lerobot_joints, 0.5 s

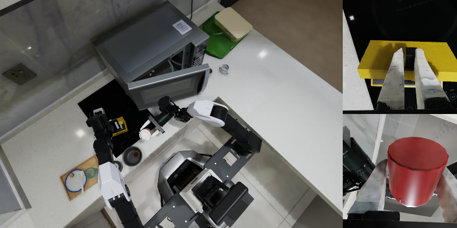R joints 26 141 -72 -48 62 147, 391 38 114, 0 99 -17, -97 -4 -25, 56. L joints -18 148 -127 27 -4 -1, 570 144 106, 63 -24 -74, -36 -93 0, 14. Camera 164 69 926, 26 -23 -94, -66 -75 0
{"right_j1.pos": 26.5, "right_j2.pos": 141.2, "right_j3.pos": -71.5, "right_j4.pos": -47.9, "right_j5.pos": 61.6, "right_j6.pos": 147.0, "right_grip.pos": 56, "left_j1.pos": -18.2, "left_j2.pos": 148.3, "left_j3.pos": -126.9, "left_j4.pos": 27.3, "left_j5.pos": -4.5, "left_j6.pos": -0.6, "left_grip.pos": 14}

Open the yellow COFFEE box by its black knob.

{"right_j1.pos": 26.5, "right_j2.pos": 141.2, "right_j3.pos": -71.5, "right_j4.pos": -47.9, "right_j5.pos": 61.6, "right_j6.pos": 147.0, "right_grip.pos": 16, "left_j1.pos": -18.6, "left_j2.pos": 146.9, "left_j3.pos": -127.4, "left_j4.pos": 33.7, "left_j5.pos": -4.3, "left_j6.pos": -0.6, "left_grip.pos": 10}
